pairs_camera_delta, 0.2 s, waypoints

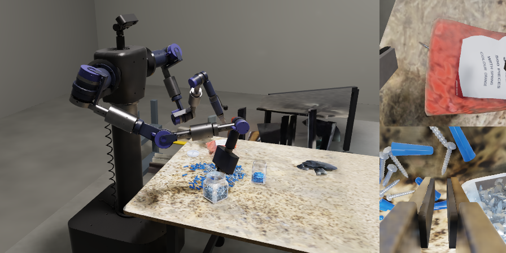R 126 271 1724, -31 93 19, 39 31 -87, 9. L 205 -23 2161, 41 86 32, 1 34 -94, 86. Camera 874, 0 -94 -34

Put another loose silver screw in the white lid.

R: position x=-1 y=+4 z=+0 rotation rx=+0.3 ry=+0.2 rz=-0.5 grip=+1 | L: position x=+0 y=+1 z=+0 rotation rx=+0.0 ry=-0.5 rz=+0.6 grip=+1
